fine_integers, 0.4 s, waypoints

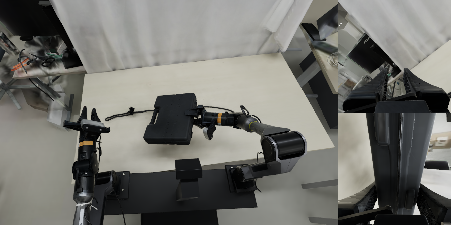R 258 -78 192, 29 88 -37, 23 31 92, 58. L 238 332 336, 99 14 -4, 7 -73 -68, 28. Camera -102 25 956, 45 -1 -89, -5 -100 -1
25806,-7795,19227,5459,24524,16981,5834,23775,33205,33585,-18300,5739,-16682,2805

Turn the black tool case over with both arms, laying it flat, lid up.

22140,-9197,16023,2663,24297,16321,1860,24138,33348,30265,-19180,7536,-14368,2828
